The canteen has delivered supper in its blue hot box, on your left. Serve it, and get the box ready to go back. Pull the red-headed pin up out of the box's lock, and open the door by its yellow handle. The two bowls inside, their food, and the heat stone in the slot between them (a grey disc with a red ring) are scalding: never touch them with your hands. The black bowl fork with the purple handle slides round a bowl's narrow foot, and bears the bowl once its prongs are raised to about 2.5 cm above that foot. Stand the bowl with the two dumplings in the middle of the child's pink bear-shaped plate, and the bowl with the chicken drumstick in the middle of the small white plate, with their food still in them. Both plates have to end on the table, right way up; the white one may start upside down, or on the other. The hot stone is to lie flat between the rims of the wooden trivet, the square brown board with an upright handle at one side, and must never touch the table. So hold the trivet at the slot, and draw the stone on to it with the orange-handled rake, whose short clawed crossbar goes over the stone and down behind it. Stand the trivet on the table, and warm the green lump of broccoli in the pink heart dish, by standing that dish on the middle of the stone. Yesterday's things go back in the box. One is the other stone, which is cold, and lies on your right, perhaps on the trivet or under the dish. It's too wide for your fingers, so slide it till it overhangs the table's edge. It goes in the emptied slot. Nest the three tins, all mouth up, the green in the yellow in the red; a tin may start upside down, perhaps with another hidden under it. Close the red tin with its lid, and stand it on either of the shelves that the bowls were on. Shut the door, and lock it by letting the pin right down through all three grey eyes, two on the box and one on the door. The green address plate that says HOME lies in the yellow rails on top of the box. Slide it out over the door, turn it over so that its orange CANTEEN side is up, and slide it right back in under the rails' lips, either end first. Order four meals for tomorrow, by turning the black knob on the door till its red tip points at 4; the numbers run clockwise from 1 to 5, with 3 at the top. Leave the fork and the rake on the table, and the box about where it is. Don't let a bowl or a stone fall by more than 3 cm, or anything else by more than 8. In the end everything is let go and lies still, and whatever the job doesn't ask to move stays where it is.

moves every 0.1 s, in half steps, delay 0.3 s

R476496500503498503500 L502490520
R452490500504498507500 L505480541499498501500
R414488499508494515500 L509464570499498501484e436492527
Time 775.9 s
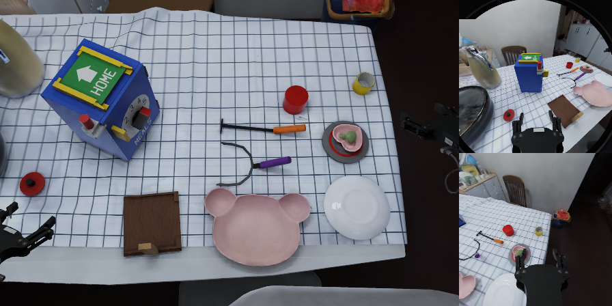C568 R599671342475556579596502529071e595665220 L415668287528555578594501465071e446645174

R391486501509492522500 L509452588499500501484e418490543
R375492498505492527490 L510450598497504503473
R373492498504490531490 L509444607499504501481
R370500498499486535487e451502493 L506444612499506501474
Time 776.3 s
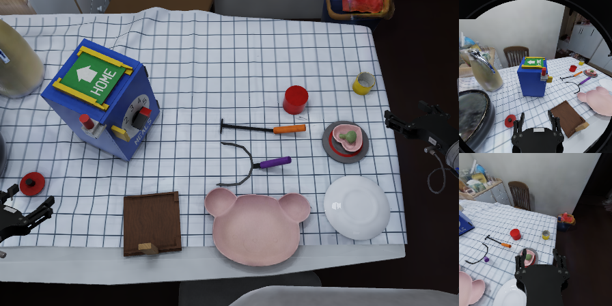C568 R587669343469551580595508532071e588666219 L415664297526556578595500468062e439645179

R372506501496486538492e463500495 L503446612499506501482
R374518500492486539490 L500454615497508500475
R373520498489486542493 L502460616499510499483
R374520500486484542491 L501474619499510501481
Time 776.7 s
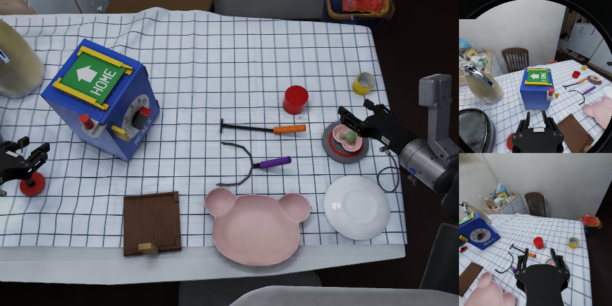C568 R561668343452540578587529539057e576667218 L416654318528559576594499466031e421644197

R372522501485484543494e476498516 L504486619499512501488
R375524501482484543491e485498519 L506500607500512503500
R377534497481482539494 L506510594500512503500
R377530500479486537492 L507516566501510501500e498480561
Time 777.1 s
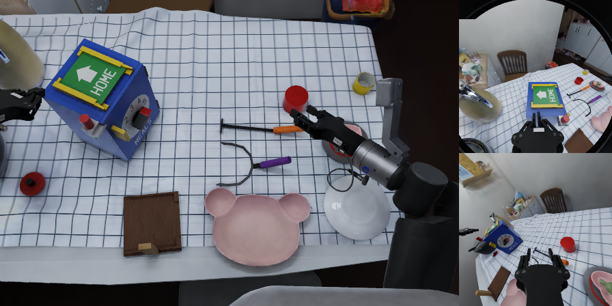C568 R535672343433529569570557544046e566666220 L417649342534561572591498459002e410637219

R375530498478486536495 L504514547501506501500
R376530495477486531500 L502512530
R376530495474486528500 L504508520500502500500
R373524495477486526500 L504504510
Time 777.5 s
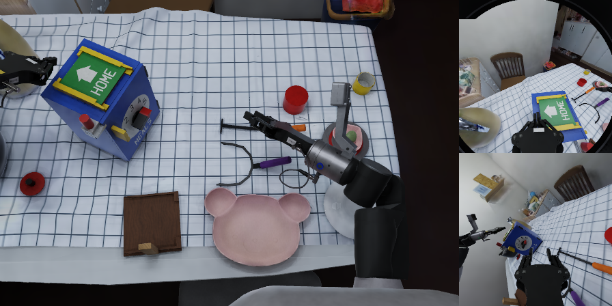C568 R510677342420516558545580540036e563666224 L419652358538561569588499452000e408632235

R374524497477488523500 L501502504
R386522495478490517500
R396518494481492512500
R418510495487494506500
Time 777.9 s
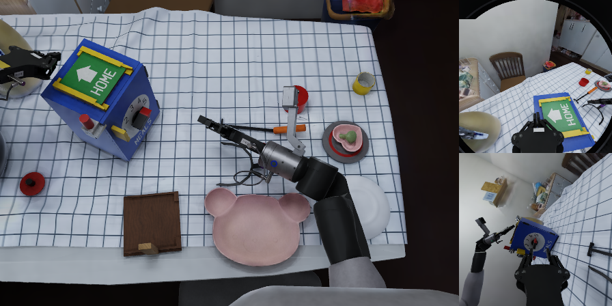C568 R488682342413508549525592529035e562666231 L419653362539561569587500451000e408632238

R439508495491494502500
R462504499494496502500
R475504498
R487502501
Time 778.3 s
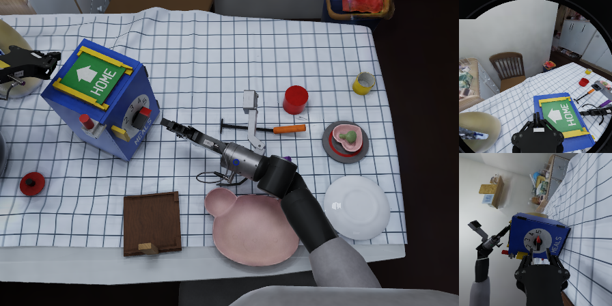C568 R466686341410505544513598516035e561663242 L419653362539561569587500451000e408632239

R494500500e509500508
Re510500505
hold
hold
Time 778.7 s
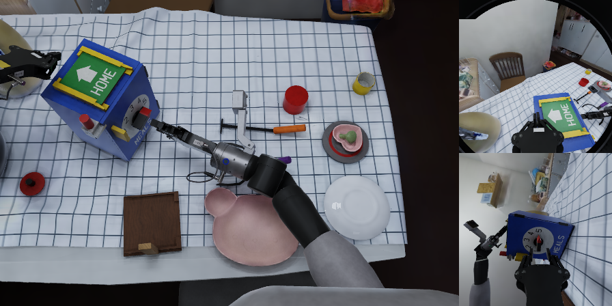C568 R461686340410505543512598514035e561662245 L419653362539561569587500451000e408632239

hold
R487502509500500500493 L501520499
R468502515501500499493 L506542498
R459498515501500499491 L518536490
R462498512504498499495 L528514483
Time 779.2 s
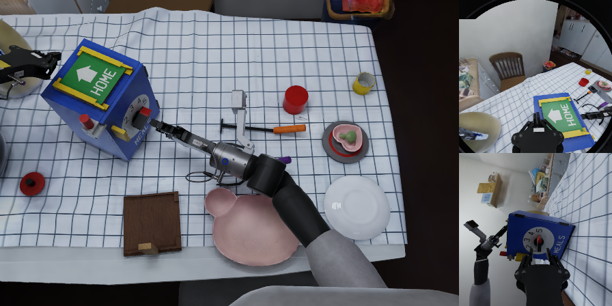C568 R461687341410505543512598514034e562662247 L419654362539561569587500451000e409632238

R473500508503498497495 L535498482
R478500506 L536500484
R489498502 L538500482
R494500500 L536500484
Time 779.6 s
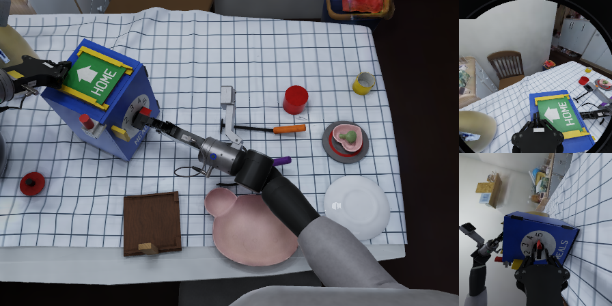C568 R455687344410505543513598515024e561659253 L423659360539561569587500451000e410635236

Re513496515 L529500485
Re516494518 L523500487
R500504497 L513500494
L506500498
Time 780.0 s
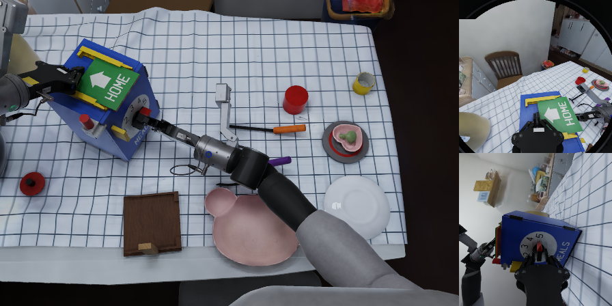C568 R453687344410505543513598515022e561657256 L430659357539561569587500451000e411637233

L497482500
L493466504
L491462505
L494472502
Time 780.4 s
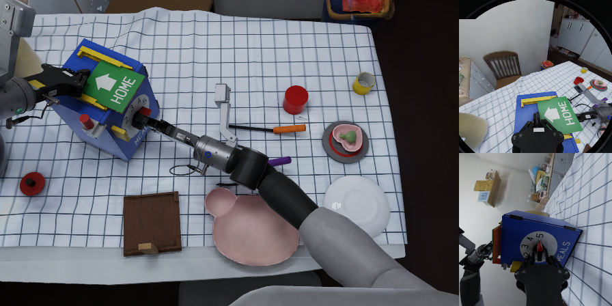C568 R453687344410506543514598515022e562657258 L432658356539561569587499451000e411638232

Re511496512 L497488500
Re511496512 L500494500
hold
hold
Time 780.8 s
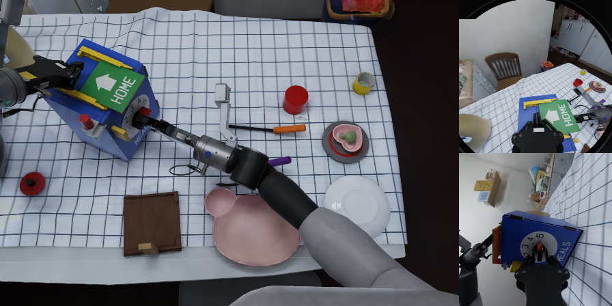C568 R453687344410505543513598515022e563657258 L431653356539561569587500451000e410636233

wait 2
R501500501501500501495 L499498499500502500508
R500500500501500501495
R500502500500500500495
R499502499500500500495
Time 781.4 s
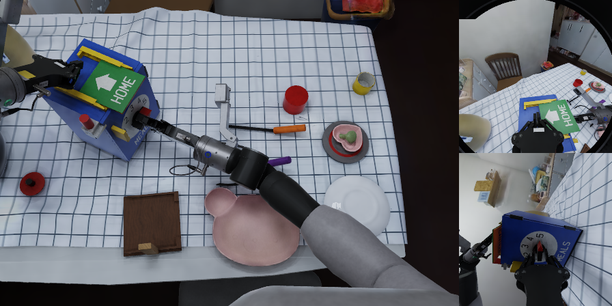C568 R453687344410505543513598516022e564656260 L431652356539561569587500451000e410636234

R499502499500500500495
R499502499499500499495
R499502499499500499495
R499500499500500500495
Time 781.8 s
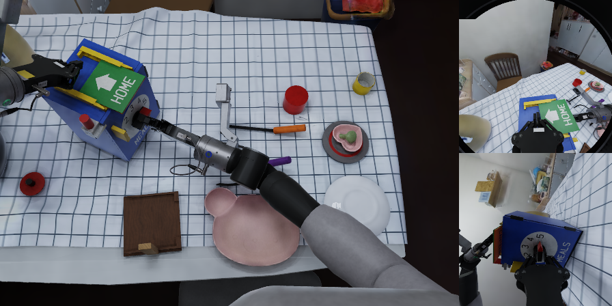C568 R453687344410505543513598516016e564656260 L431652356539561569587500451000e410636234

R499500499499500501495
R499500499499500501508
R499502499510500496500 L490494485506504495514
R499500499522498491500 L481488469512508489508
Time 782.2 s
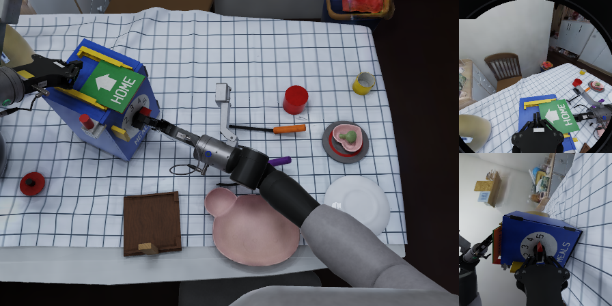C568 R453687345410506543514598516013e564656260 L431652356539561569587500451000e410636233

R499500499532496485500 L472472445512514487516
R499500499538496482500 L473456428512522484512
R499502499541498480500 L479456425512522487520
R499502499542498478500 L489466424509520489514
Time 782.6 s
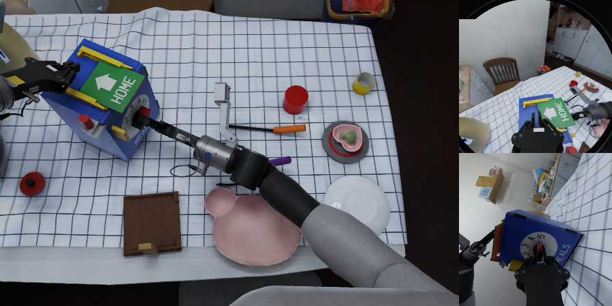C568 R453687345410505543518595527013e564656261 L430649352547554570584498445009e409635228

R500502497538496482500e514488522 L501490429507518493513
R500502497532496485500e511488522 L507508438507516496507e495484449
R499502499525496486500 L512538444507512496500e499488445
R499502499518498490500 L510560448506510500500
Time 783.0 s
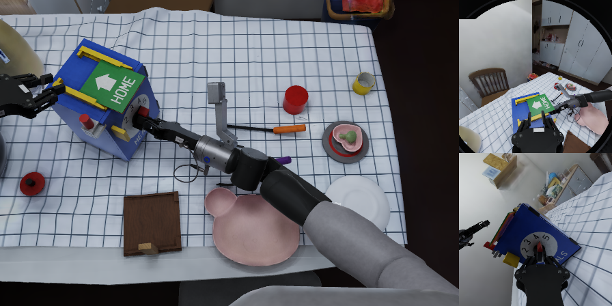C568 R453687345410504544530579553013e566655263 L428640336563543565573496432029e407633218

R499502499512500495500 L511558461503506500500
R499502499507500496500 L507546475501504499500
L505530485e491480478
L501526489e486468481
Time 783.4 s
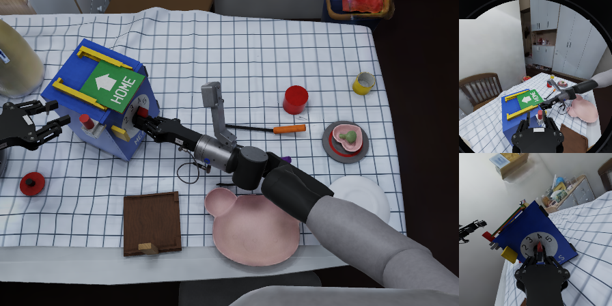C568 R453686345410505543535566566013e568653266 L430647326570538561566499425034e407632209

Re505494509 L498520491
Re505494509 L500510497
hold
hold
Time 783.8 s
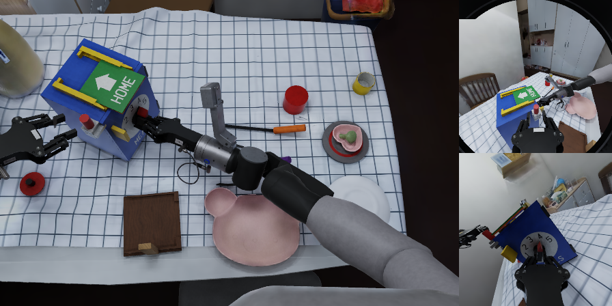C568 R453686345410504543536565567013e568653266 L431652323571537560565499424034e407630205

hold
hold
R501502499500500500515
R501502499500500500515
R500502500500500500510
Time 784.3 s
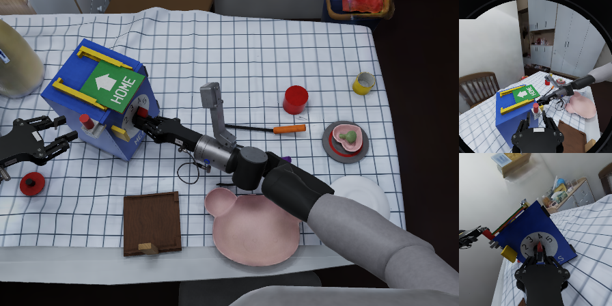C568 R453686345410505543536564568013e568652267 L431653323571537560565499424034e407630205

hold
hold
hold
hold
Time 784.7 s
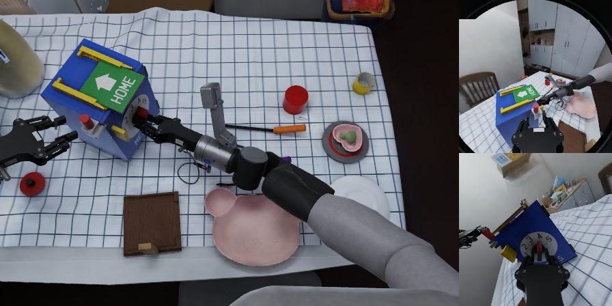C568 R453687345410505543536564568027e569652267 L431653323571537560565499424034e407630205

R519498488
R542496478
R547500480497500500500
R536498484
R525476492490502506500
R520460498481504512500
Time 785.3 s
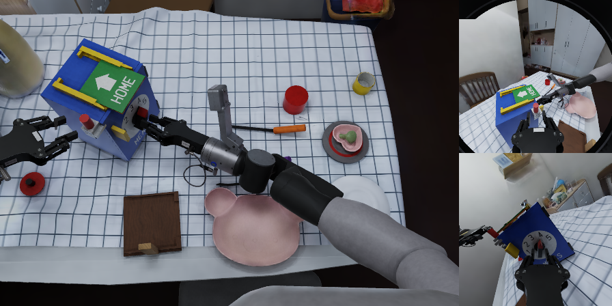C568 R458686342410504543536564568027e574654266 L431653323571537560565499424034e407630205

R518438500472504517500
R521426500463504519500
R518422500459504523500
R513426499457504524500
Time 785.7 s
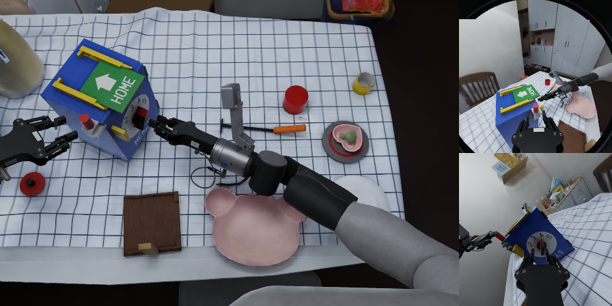C568 R462680341410504544533573560027e582655263 L431653323571537560565499424034e407630205

R501440499457504524500
R494448500457502524500
R486464496462498523500
R485476498469498522500
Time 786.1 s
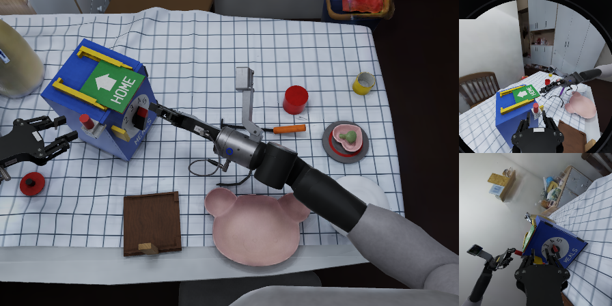C568 R465666341411504545521592533027e586657260 L431653323571537560565499424034e407630205

R486492499476498516500
R487500501482498510500
R490502501488500508500
R494504500491500505500
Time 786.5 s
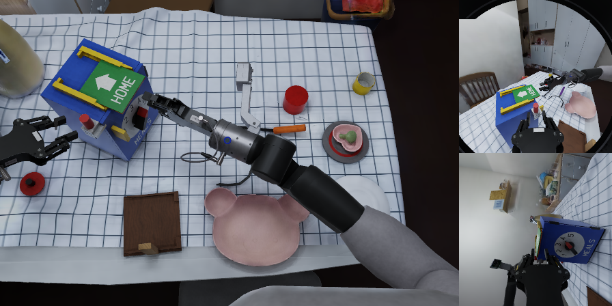C568 R462659341410501544505600508027e582658258 L431653323571537560565499424034e407630205

R497504500
hold
hold
hold
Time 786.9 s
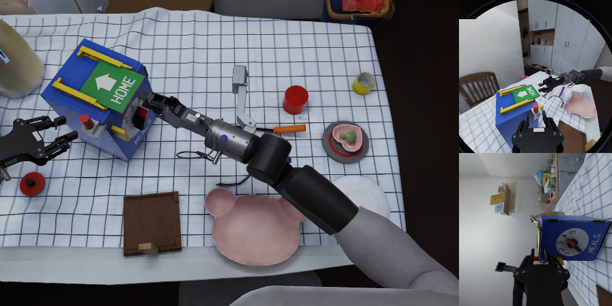C568 R460659341410500543500600501027e580659258 L431653323571537560565499424034e407630205

hold
R486502505500500500495
R471502512500500500495
R465496515500498500494
R469494514
R477494510
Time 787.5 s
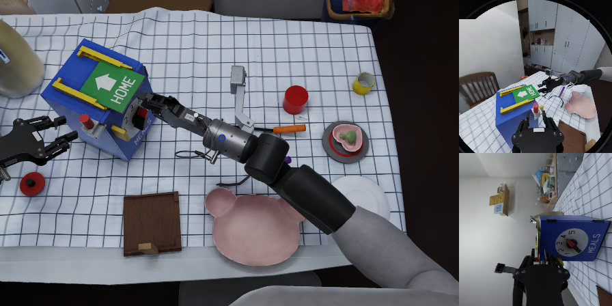C568 R459660342410500543500600499024e578658258 L431653323571537560565499424034e407630205

R483496507e497484524
R490498504503500500495e504488520
R499500501503500497495
R503502503501500499492
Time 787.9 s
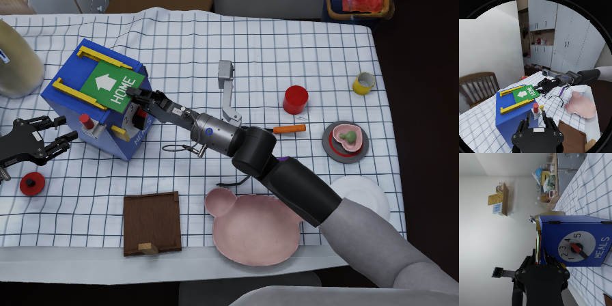C568 R454659344410501543500600499020e573657261 L431653323571537560565499424034e407630205

R503500503500500500493
R501500501500500500494
R501500501501500499495
R501500501501500499495
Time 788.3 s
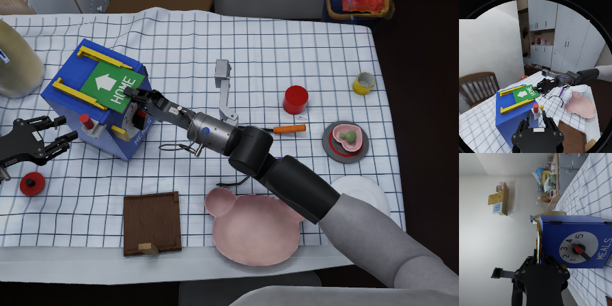C568 R452659344410500543500600500012e573655263 L431653323571537560565499424034e407630205

R501500501500500500495
hold
hold
R503500500501500499506
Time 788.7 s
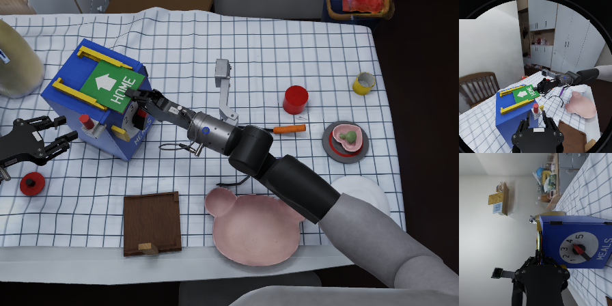C568 R452659344410500543500600500005e573655264 L431653323571537560565499424034e407630205

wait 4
R525500489
R550500477
R567502470
R570502467
R570502467
R566502468
R539502481512500495500
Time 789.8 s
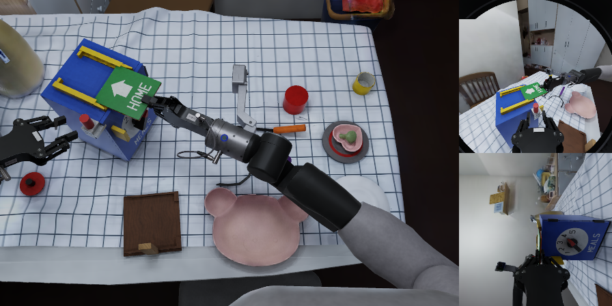C568 R462659340409501543501600501005e583657259 L431653323571537560565499424034e407630205

R512502492525500489500
R499496496541500483500
R499494499551500479500
R499494499558500475500
